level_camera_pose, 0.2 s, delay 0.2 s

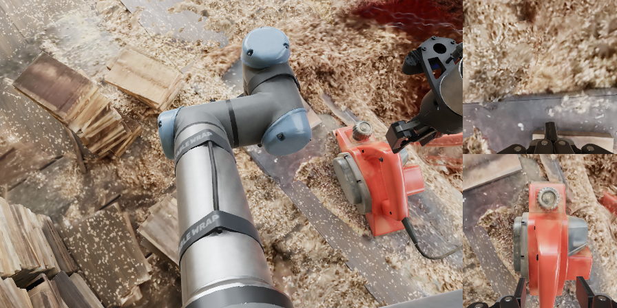R 318 587 252, 0 100 0, 97 1 26, 53. L 68 756 328, 6 99 -8, -53 10 84, 0. Camera 811, 0 93 37, 100 0 0
R579647313500600500597501526053 L517689332506599492447510584000

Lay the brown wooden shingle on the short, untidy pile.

R561664332477595480588529538052
